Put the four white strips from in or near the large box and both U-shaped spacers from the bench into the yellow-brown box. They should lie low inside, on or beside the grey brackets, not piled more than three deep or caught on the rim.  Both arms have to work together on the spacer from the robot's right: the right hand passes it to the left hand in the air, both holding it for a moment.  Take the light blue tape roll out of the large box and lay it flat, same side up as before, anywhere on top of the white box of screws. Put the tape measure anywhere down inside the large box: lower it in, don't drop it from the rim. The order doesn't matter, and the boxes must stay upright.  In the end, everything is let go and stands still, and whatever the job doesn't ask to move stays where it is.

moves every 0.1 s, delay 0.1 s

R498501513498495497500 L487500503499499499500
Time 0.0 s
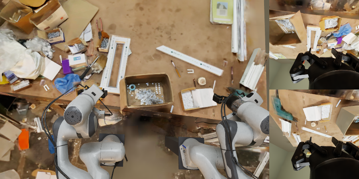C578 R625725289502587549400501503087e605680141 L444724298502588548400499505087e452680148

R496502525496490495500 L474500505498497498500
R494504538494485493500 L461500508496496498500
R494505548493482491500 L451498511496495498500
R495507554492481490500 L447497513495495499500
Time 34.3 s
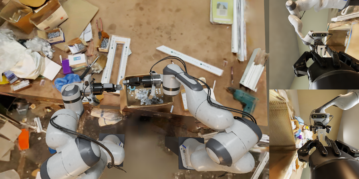C578 R482734310400501496499400500035e595660232 L481733302600498506502600501057e442654215

R500500502 L498502500
L498502500
L498502500
L498502501
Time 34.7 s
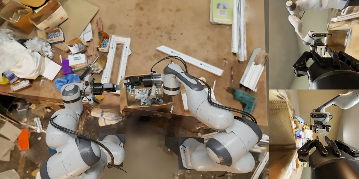C578 R482734311400500496500400500035e595660232 L481733302600499505501600501057e442654215

L498502501
hold
hold
hold
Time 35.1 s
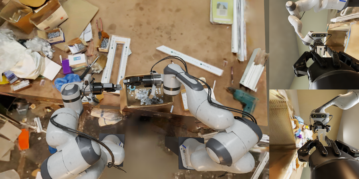C578 R482734311400500496500400500035e595660232 L480733302600499504501600500057e442654216

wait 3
L504500499
L507500498502500500500
L507500498
L510500499
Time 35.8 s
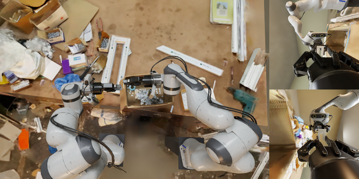C578 R482734311400500496500400500035e595660232 L481733302600499504501600501057e442654216

L512500499
L513500499
L513500500
L513500501
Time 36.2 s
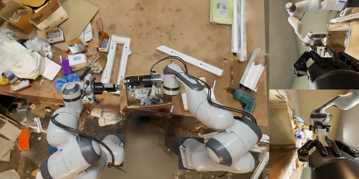C578 R482734310400500496500400500035e595660232 L482733302600499502501600502057e442654216

L512500501
L511500502501497500500
L509500502501497500500
L508500503501496500500
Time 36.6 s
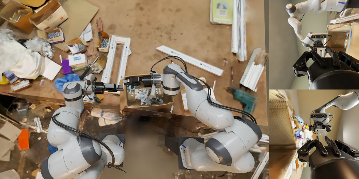C578 R482734311400500496500400500035e595660232 L484733302600499501501600502057e442654217

L508500503501496500500
L507500503501496500500
L508500503501496499500
L507500503501496499500
L507500503501496499500
L507500503500496499500
L507499503500496499500
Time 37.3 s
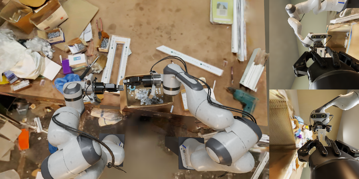C578 R482734311400500496500400500035e595660232 L484733301600499501501600502057e442654216

L507499503500496499500
L507499503500496499500
L507499503500496499500
L507499503500496499500
L507499502500497500500
L505498501
L503498500
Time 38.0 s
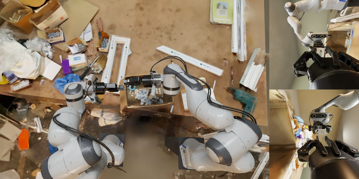C578 R482734311400500496500400500035e595660232 L485734302600499503501600502057e442654216

L501498501
L500498501
L500499502
L500499502
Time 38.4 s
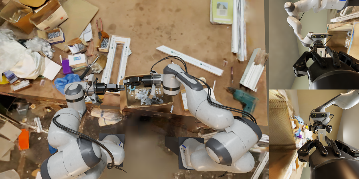C578 R482734311400500496500400500035e595660232 L485734302600499503501600503057e442654215

L500499502
L500499502
hold
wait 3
L500499500500499500460
